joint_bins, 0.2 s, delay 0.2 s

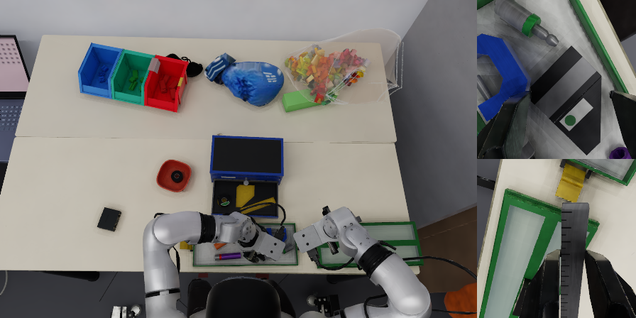R joints -114 -91 115 -23 17 12 66, 232 -204 107, 2 0 -100, 91 41 2, 16. L joints -98 29 -100 -6 -55 31 -34, 200 -56 31, -18 -40 -90, -89 45 -1, 55. Camera 63 20 1018, 37 0 -93, 3 -100 2

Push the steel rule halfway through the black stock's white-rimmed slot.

129 120 130 137 122 112 130 0 123 131 131 123 125 133 125 173
